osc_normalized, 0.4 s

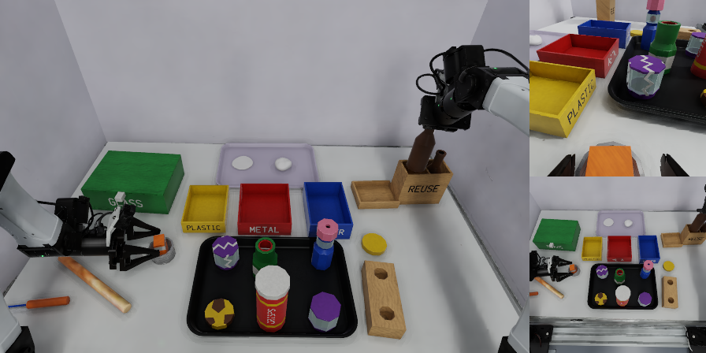R 527 -394 249, 68 -13 -72, 19 98 0, 24. L 304 260 59, 22 -95 -24, -97 -23 3, 63. Camera -169 5 677, 75 0 -66, 1 -100 1

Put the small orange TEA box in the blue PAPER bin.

[0.025, -0.003, -0.093, -0.005, 0.054, -0.001, 1.00, -0.029, -0.029, -0.047, 0.002, 0.045, -0.018, -0.32]
